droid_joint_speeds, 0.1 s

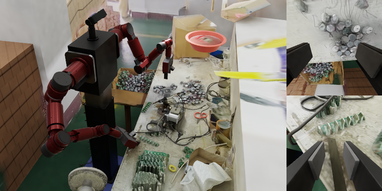R joints 148 -38 -16 113 16 -24 -133, 374 -247 27, 42 58 -70, 81 -59 -1, 31. L joints -114 -89 107 -117 -10 140 -24, 373 443 127, 0 3 -100, 2 -100 -3, 78. Camera 877 -1470 1276, -29 77 -56, 94 35 0

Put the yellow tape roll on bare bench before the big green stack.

[-0.01, 0.01, 0.16, 0.13, 0.28, -0.15, -0.20, 0.58, 0.00, 0.00, 0.00, 0.00, 0.00, 0.00, 0.00, 0.00]
